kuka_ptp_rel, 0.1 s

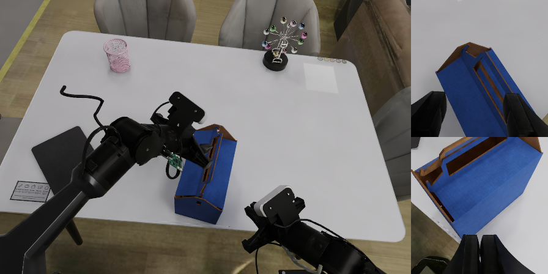R joints 51 50 -40 -15 34 26, 184 -109 209, 56 47 -68, 62 -78 -3, 0. L joints -36 90 -85 -9 51 6, 323 31 267, 48 -49 -73, -68 -73 4, 49. Camera 6 47 814, 51 -6 -86, 3 -100 9

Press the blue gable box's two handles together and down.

R: PTP_REL {A1 4.32, A2 0.66, A3 0.44, A4 -5.31, A5 1.69, A6 7.63}
L: PTP_REL {A1 -2.43, A2 1.57, A3 -1.81, A4 5.73, A5 1.17, A6 -8.13}
L: GRIP(49.7)
